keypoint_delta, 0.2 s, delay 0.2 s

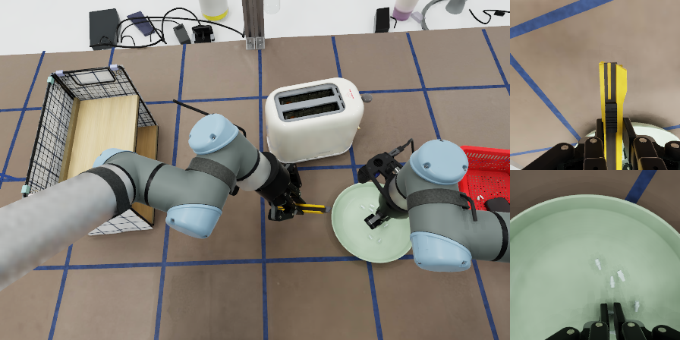R 255 781 233, -1 100 0, 84 0 55, 9. L 58 714 244, 48 87 -15, 30 0 95, 20. Camera 799, -5 90 43, 100 6 0

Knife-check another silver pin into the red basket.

R449439496504500508494500490 L500500500494500481506500520
